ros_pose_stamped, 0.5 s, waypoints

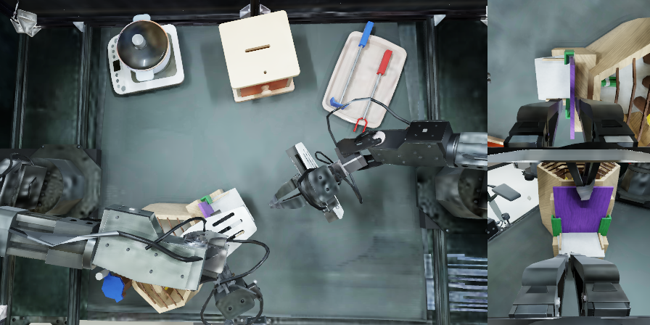R -31 -38 134, -46 78 -42, 86 51 0, 0. L -72 78 161, 2 1 -100, -51 86 0, 14. Camera -1 5 702, 9 3 -100, 0 -100 -3
right_pose: {position: {x: -0.0313, y: -0.0379, z: 0.1337}, orientation: {x: -0.419, y: -0.732, z: -0.268, w: 0.466}}
right_gripper: {position: 0.0000}
left_pose: {position: {x: -0.0716, y: 0.0784, z: 0.1608}, orientation: {x: -0.264, y: 0.965, z: 0.000, w: 0.009}}
left_gripper: {position: 0.0142}

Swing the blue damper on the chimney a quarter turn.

left_pose: {position: {x: -0.0879, y: 0.1170, z: 0.2272}, orientation: {x: -0.296, y: 0.955, z: 0.002, w: 0.007}}
left_gripper: {position: 0.0340}
